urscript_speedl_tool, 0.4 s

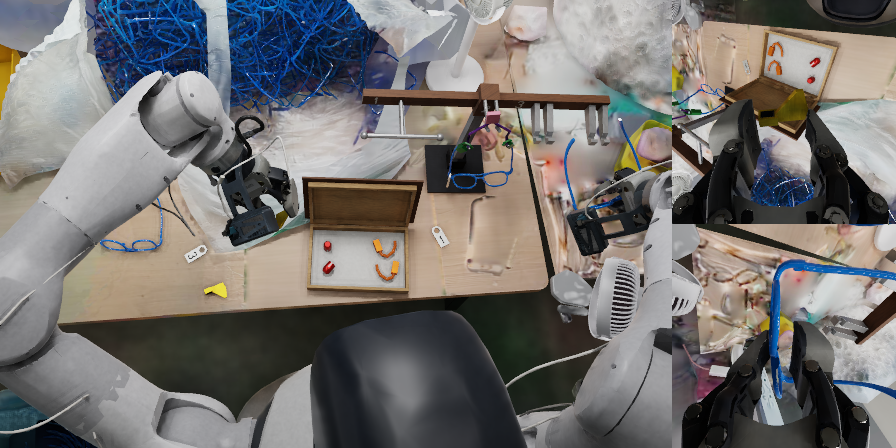R 463 854 355, -3 92 39, -39 -37 84, 18. L -82 831 321, 51 82 -27, -86 47 -20, 41. Camera 1144, 0 94 34, 100 0 0

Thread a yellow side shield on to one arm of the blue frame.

speedl(in_tool([0.077, 0.078, -0.026, -0.27, -0.06, -0.13]), a=5) # right
rq_move(255) # right
speedl(in_tool([0.018, -0.066, -0.039, 0.23, 0.08, -0.24]), a=5) # left
rq_move(255) # left
